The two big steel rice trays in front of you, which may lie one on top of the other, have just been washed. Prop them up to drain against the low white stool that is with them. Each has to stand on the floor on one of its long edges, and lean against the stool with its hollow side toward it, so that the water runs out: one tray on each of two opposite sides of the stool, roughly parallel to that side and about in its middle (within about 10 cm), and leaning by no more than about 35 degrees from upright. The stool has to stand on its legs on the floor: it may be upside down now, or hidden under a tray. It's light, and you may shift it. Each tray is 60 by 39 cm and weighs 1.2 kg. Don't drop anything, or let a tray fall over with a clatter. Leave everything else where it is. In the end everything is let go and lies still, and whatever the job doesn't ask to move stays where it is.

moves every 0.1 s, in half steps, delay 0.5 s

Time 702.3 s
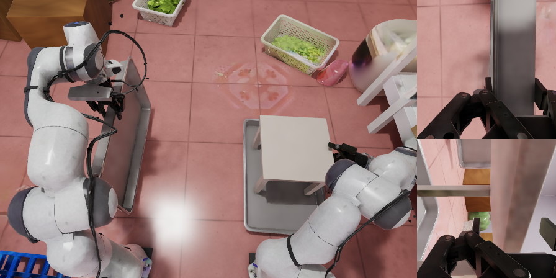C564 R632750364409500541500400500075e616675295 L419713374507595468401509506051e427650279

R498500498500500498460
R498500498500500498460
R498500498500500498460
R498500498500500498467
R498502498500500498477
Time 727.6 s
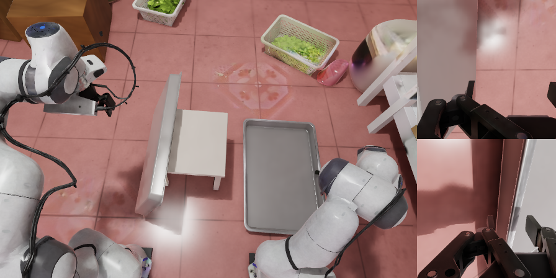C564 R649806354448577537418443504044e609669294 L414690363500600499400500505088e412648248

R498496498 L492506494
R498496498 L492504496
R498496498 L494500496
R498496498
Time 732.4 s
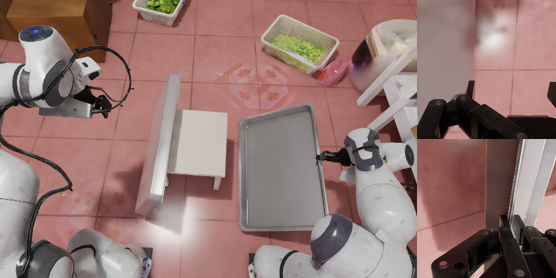C564 R627756355461587531409458504011e586647250 L411691362500600500400500505088e411648246

R400438505508506498491
R404446505506506496491
R404452505506506496492
R408456505506506496492
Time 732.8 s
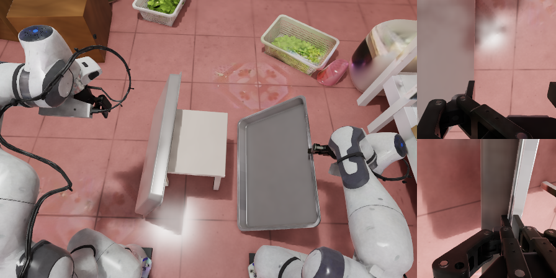C564 R613741356466588532407463504009e580647236 L411690362500600500400500505088e411648246

R408460505506506496493
R414466505506504494493
R424472504506504494493
R434476504504504496493
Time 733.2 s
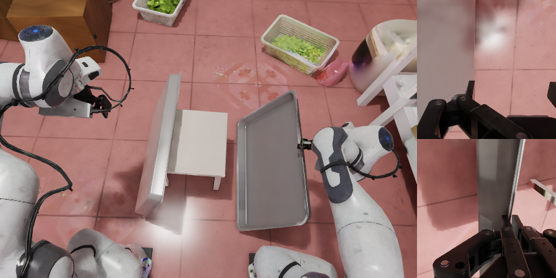C564 R599733357469589533406466504007e575648227 L411691362500600500400500505088e411648246

R446480503504506496494
R454484502504506498494
R460486502506506498494
R464486502506504500494
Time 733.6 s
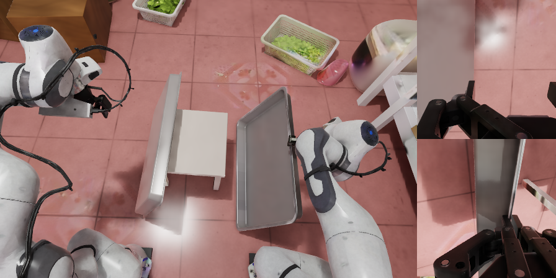C564 R588728357474591533404471504006e572650222 L411691362500600500400500505088e411648246

R464486502506504500494
R462488502504504500494
R460486502504504500494
R462488502504504502494
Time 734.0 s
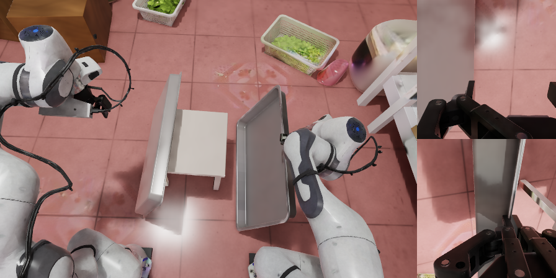C564 R582726358477592533403474504006e571651220 L411691362500600500400500505088e411648246

R468490502504504502494
R472492501504504504494
R476492501504504504494
R476492501504504504494
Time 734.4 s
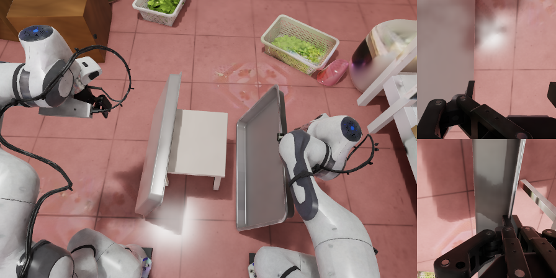C564 R579725358479592533403477504006e570651219 L411691362500600500400500505088e411648246

R476494501504504504494
R478494501504504504494
R484496501504504504494
R492498500
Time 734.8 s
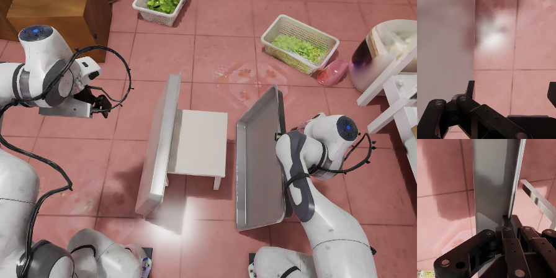C564 R578725358480592533403478504006e569651219 L411691362500600500400500505088e411648246

hold
hold
hold
hold
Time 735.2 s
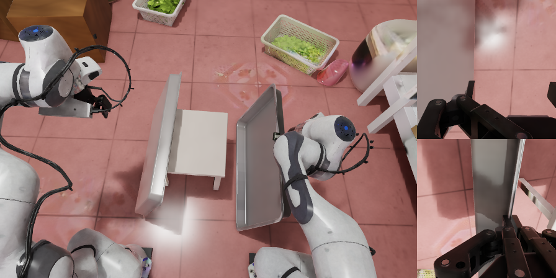C564 R576724358480592534403477505005e569651218 L411691362500600500400500505088e411648246

hold
hold
hold
R504502500
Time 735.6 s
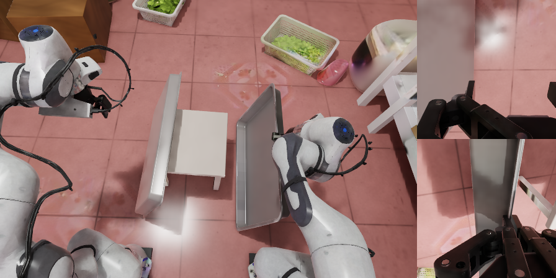C564 R575723358480591536403477506005e569652217 L411691362500600500400500505088e411648246

R490500501498498496495
R476496501498498492495
R454490502497498484495
R436488503497498478495
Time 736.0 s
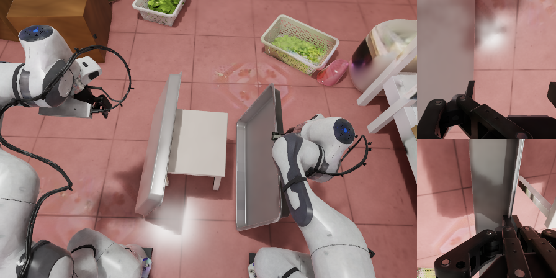C564 R575723358480591536403476506005e569652217 L411691362500600500400500505088e411648246

R422488504497500472495
R418490504496500470495
R416492504494500468495
R420494504494500468495
R422498504494502468495
R424500504492502468495
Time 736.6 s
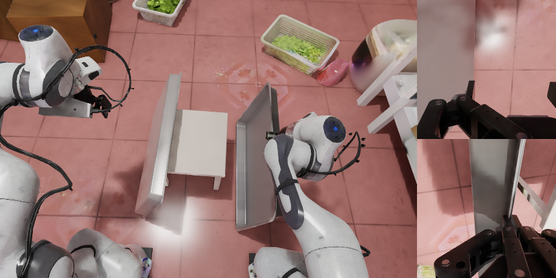C564 R568722359484592536402481505005e567653216 L411691362500600500400500505088e411648246

R426504506492502468495
R426504508490502468495
R428508508488502469495
R426510510488502469495
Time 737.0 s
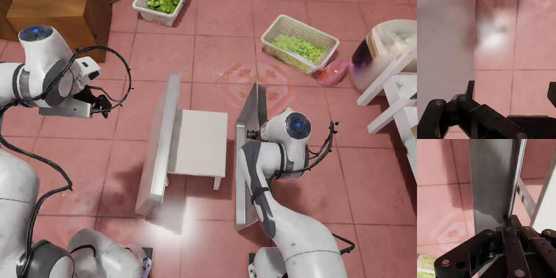C564 R556720359495593536400492505005e564653216 L411691362500600500400500505088e411648246

R426514510486502471495
R427516512486502471495
R431518512488502471495
R435520512488502471495
